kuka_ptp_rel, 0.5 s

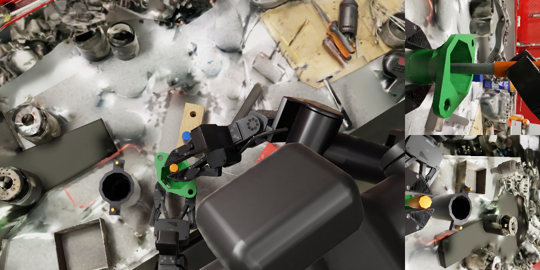R joints 5 -30 36 -140 11 54 48, 260 52 191, 15 75 -64, 98 -21 -2, 20. L joints 30 20 -25 -84 -1 -32 -1, 260 51 51, 81 -53 -26, -54 -84 0, 50. Camera 99 71 1203, 19 -11 -98, -49 -87 0

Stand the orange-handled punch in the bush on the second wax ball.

R: PTP_REL {A1 0.27, A2 -0.08, A3 -0.18, A4 1.08, A5 -0.21, A6 -1.28, A7 -0.24}
R: GRIP(12.3)
L: GRIP(7.0)
